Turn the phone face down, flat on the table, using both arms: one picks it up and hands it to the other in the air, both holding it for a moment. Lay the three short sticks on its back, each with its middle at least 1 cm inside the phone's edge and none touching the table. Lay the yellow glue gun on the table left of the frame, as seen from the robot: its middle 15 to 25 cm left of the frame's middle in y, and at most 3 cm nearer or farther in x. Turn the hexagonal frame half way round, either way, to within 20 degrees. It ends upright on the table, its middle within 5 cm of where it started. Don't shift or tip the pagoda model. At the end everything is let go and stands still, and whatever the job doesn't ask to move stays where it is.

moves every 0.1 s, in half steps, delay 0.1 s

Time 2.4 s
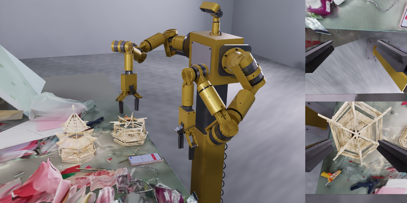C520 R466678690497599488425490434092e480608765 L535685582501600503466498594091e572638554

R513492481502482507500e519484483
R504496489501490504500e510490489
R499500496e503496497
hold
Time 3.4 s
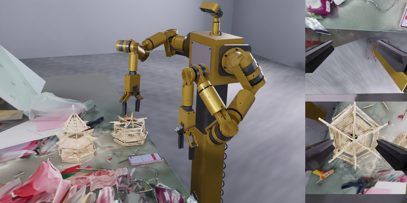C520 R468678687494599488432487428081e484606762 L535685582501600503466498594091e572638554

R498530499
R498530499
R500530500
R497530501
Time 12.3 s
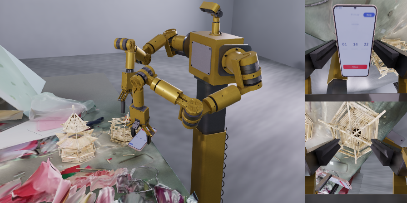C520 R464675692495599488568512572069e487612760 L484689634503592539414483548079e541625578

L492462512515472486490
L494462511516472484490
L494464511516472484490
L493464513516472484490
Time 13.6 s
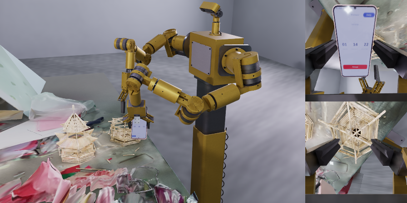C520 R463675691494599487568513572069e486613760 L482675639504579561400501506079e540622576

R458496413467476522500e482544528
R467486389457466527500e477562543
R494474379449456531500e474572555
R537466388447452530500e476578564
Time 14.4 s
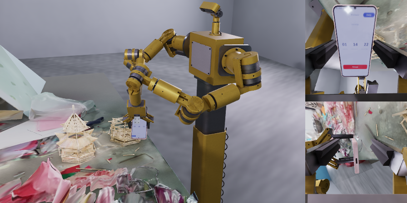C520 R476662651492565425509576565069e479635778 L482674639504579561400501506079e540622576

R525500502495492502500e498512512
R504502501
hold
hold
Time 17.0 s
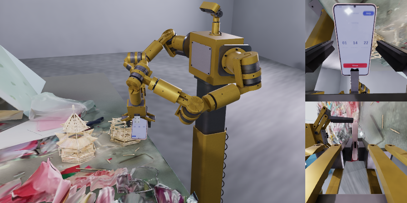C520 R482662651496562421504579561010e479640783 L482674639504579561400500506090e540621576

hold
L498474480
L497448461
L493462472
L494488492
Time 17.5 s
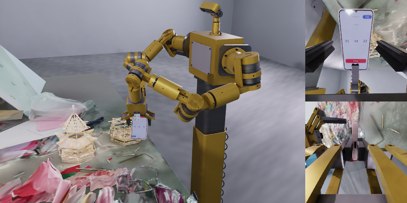C520 R482662651496562421504579561010e479640783 L482668635504579561400501505090e540618575

hold
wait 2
R500500500503472535490
R500500500505444572490
R495500502504440580490
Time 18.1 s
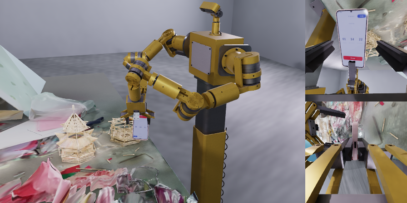C520 R483662651496562421479576561010e477638784 L481667634503579561400500505090e540617575

R493500502505440578490
R495502502506440579490
R493498502505442578490
R496498501504440580490
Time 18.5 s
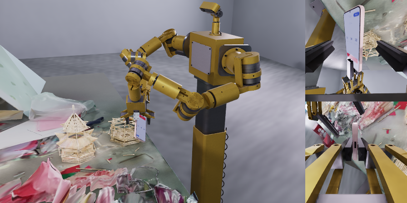C520 R483662651496562422416541536010e470629787 L481667634503579561400500505090e540617575

R493500502504440580490
R493498502505440578490
R495500502505440578490
R494498500504440580490
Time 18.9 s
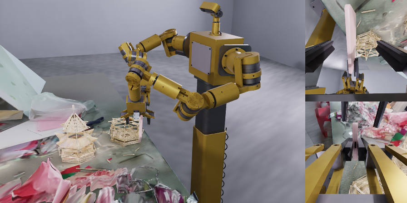C520 R484662651496562421402481489010e465620788 L481667634503579561400500505090e540617575

R496498501504440580490
R498496499505440578490
R496500501505440578490
R496500501505440578490
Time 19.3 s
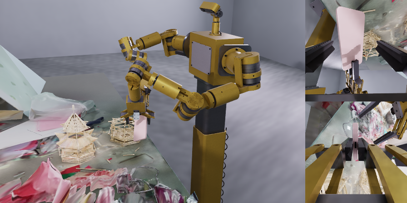C520 R483663651496562421447432450010e463612789 L481667634503579561400500505090e540617575

R496498501505440578490
R496498501502468543490
R496496499499496508490
hold
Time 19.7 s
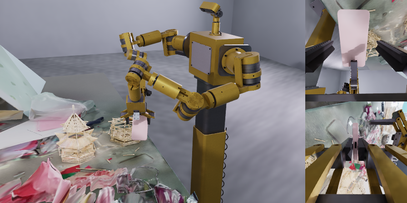C520 R482663652496562421497421438010e462606790 L481667634503579561400500505090e540617575

hold
hold
L502514518e500510506
L506540549499502502500e504534514
L511546555e505538517
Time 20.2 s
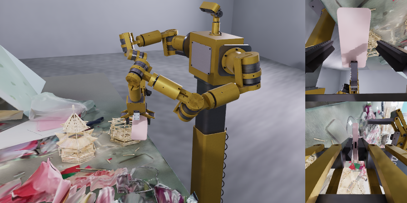C520 R482663651496562421497421439010e462606790 L481669637503579561400500505090e540619575

L510526531e500518511
L506508508
hold
hold
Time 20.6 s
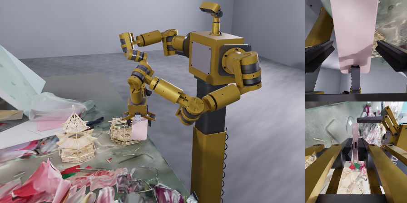C520 R482663651496562421497421439010e462606790 L482673643503579562400499506090e541623576

hold
L500500500500500500479
L500500500500502500479
L500500500500502500486
L500500500500500500492
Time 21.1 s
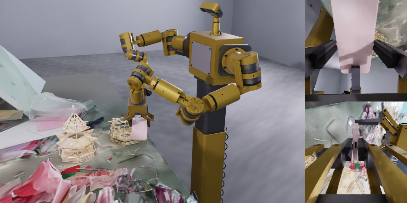C520 R482663652496562421496421438010e462606790 L482674643503579562400499506079e541623576

L500500500500500500492
L500500500500500500492
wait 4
R500500500500500500521
R500500500500500500521
R500500500500500500517
hold
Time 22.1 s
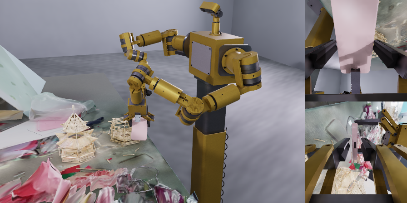C520 R482663651496561421496421439028e462606790 L482674643503579562400499506079e541623576

hold
hold
hold
R502474537500500500519
R505446572500500500519
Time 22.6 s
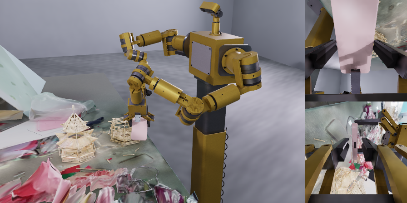C520 R483662653496561421497421439032e461605791 L482674643503579562400499506079e541623576

R507428583502510488512
R509424584502522475500
R514422581500524475500
R515422584500524475500
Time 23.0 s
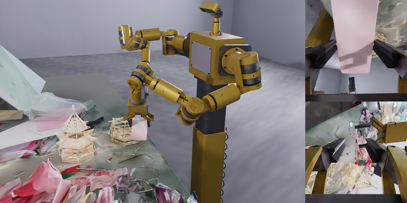C520 R487648670496564423479424438047e456596801 L482674643503579562400499506079e541623576

R507452547500512487500
R497484509
hold
hold
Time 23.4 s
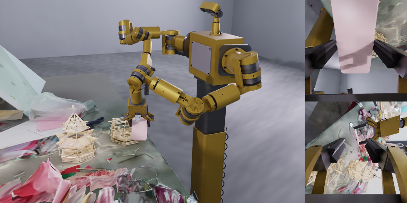C520 R488640678495564423468426440047e455590807 L482674643503579562400499506079e541623576

hold
R495508507501502498500e497502508
R476528526503508491500e494506530
R454558552507516481500e487512561
R434582579509522474500e487518591
R425600605510530465500e491520618
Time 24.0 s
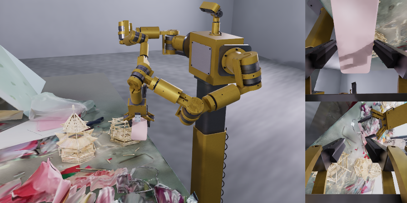C520 R482648685496567426457432441047e453592816 L482674643503579562400499506079e541623576

R420610627510538459500e499520635
R422614644510544455500e512520646
R428612657508550452500e527516652
R439602661506554451500e543510649
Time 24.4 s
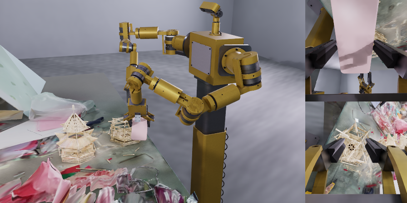C520 R468670711499572430424455454047e454595843 L482674643503579562400499506079e541623576

R448590660506558453500e555506640
R457578654503558456500e565500629
R464564640500552464500e567494610
R472552622502546471500e563492588
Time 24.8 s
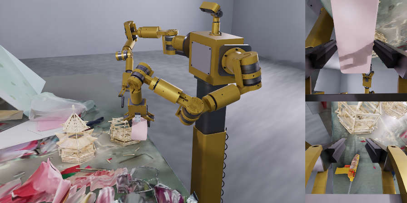C520 R459687742496574433402486490047e465597870 L482674643503579562400499506079e541623576

R483536591501536479500e548492561
R489520555500522487500e532494537
R497508522499508496500e512498513
R498504506
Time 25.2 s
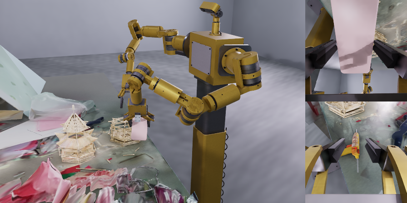C520 R456694758492575434401500512047e474595882 L482674643503579562400499506079e541623576

hold
hold
hold
L499506497497504501490e497498501
L499524491488512509490e497496503
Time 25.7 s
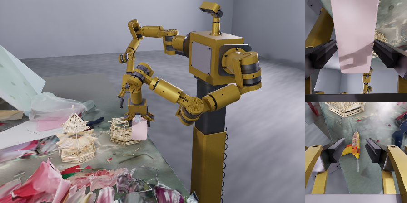C520 R456694758492574434401500512047e474595883 L482674643504579561400499507079e541623577

L501544485479526518490e499496504
L503564478472540524490e496496505
L504576472465548528490e495494507
L507584467461558527490e495494509
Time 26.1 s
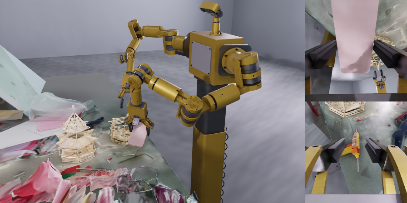C520 R456694758492574434401500512047e474595883 L482685639503589546406487531079e540622578

L513584464462566525490e494494511
L514582465463570521490e494496511
L519576469464570517490e493496513
L521570469469564510490e494498511
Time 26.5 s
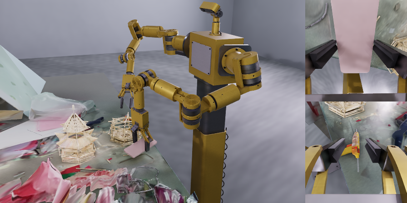C520 R456694758492574434401500512047e474595883 L484702632502598518437487577079e539621580

L522558474475556506490e495500509
L517544481482542504490e498500506
L512526489489526500490e499500504
L506510494496508499490e499500502
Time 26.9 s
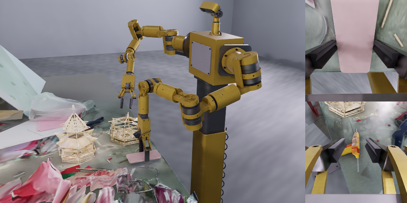C520 R456694758492574434401500512047e474595883 L488713627501600501470499595079e538621581

L500502500
hold
hold
hold
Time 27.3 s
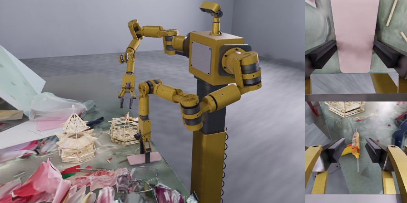C520 R456694758492574434401500512047e474595883 L488714626501600499472501596079e538621582

hold
L500506500
L500510500
L502510501
L502508501
L500504500500500500514
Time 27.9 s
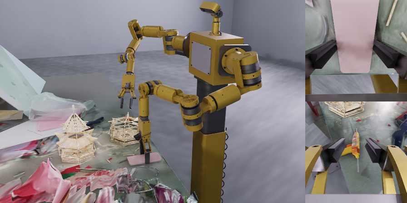C520 R456694758492574434401500512047e474595883 L488715626501600500472500596079e538621582

L500500500500500500514
L500500500500500500511
hold
hold
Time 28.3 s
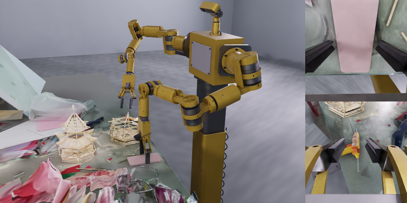C520 R456694758492574434401500512047e474595883 L488716626501600500472500596090e538621582

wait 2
L500480500
L500460500
L487448525499484502460
L476442551499466502460
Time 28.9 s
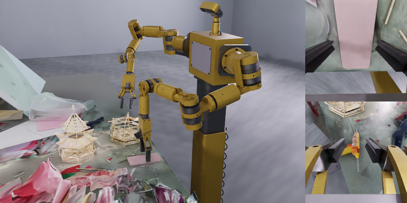C520 R456694758492574434401500512047e474595883 L489711627501600499469501595085e537620582

L482464538502482501460
L491488514502500501460
L498498499500500500475
L500500500500500500488
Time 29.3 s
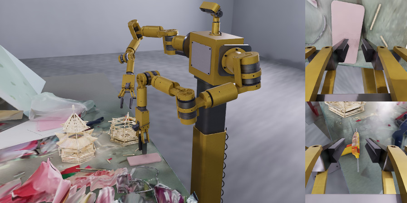C520 R456694758492574434401500512047e474595883 L486705633501600500459500591025e534616587

hold
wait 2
L494500506499494502500e497502508
L478500522499480504500e492510529
L464504542501466504500e487522555
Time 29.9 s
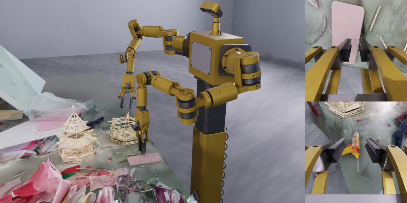C520 R456694758492574434401500512047e474595883 L484705633500600500455500589018e533617589

L460510560503456503500e487530574
L467516571504450501500e489532587
L486524571503448497500e494532589
L501528568502454494500e500530585
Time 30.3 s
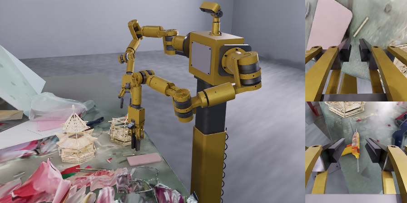C520 R456694758492574434401500512047e474595883 L476707644497600500426498567018e531622603

L511528555502464494500e503524569
L512520538501478496500e504516544
L509508518501494498500e502506520
L502502505
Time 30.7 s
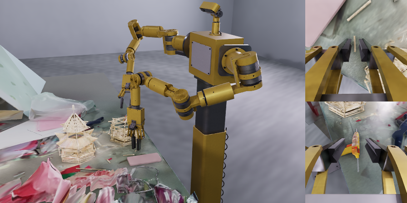C520 R456694758492574434401500512047e474595883 L477711653500600500412500548018e531626615

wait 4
L500504500
L500504500
L500504500
L500504500
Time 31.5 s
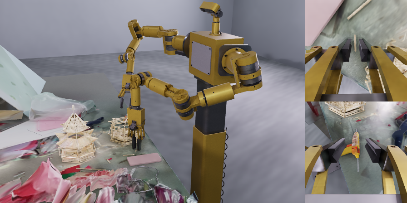C520 R456694758492574434401500512047e474595883 L477712653500600500412500548018e532627615

L500506500
L500506500
hold
L500502500
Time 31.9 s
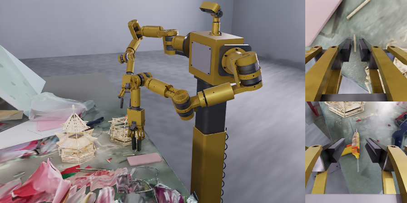C520 R456694758492574434401500512047e474595883 L477713653500600500412500548018e532627615

L500504500
hold
L500504500
L500504500
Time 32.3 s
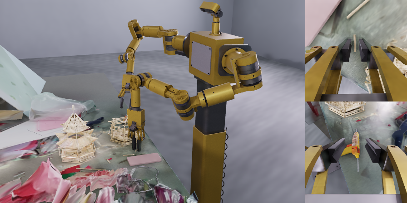C520 R456694758492574434401500512047e474595883 L477713653500600501412500548018e532628615

L500500500
hold
L502500501
L502498501
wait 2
L500498500
L500498500500500500483
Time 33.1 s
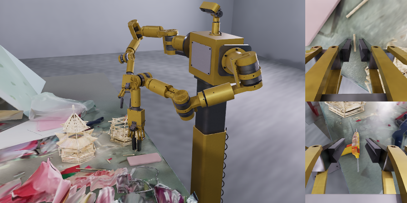C520 R456694758492574434401500512047e474595883 L477713654500600501412500548018e532628615

L498500499500500500483
L500500500500500500493
hold
hold
